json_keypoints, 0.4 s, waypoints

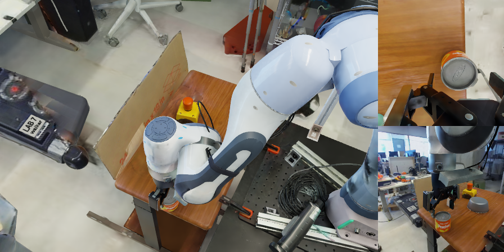R 499 233 73, 0 -1 -100, 1 100 -1, 88. Camera 233 574 1013, 29 -51 -81, -87 -50 0
{"arm": {"points": [498.7, 233.9, 192.7, 498.5, 178.8, 73.2, 499.3, 287.0, 72.3]}}

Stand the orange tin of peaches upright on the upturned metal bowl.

{"arm": {"points": [501.6, 231.2, 153.4, 505.9, 178.2, 33.0, 497.0, 285.7, 33.7]}}
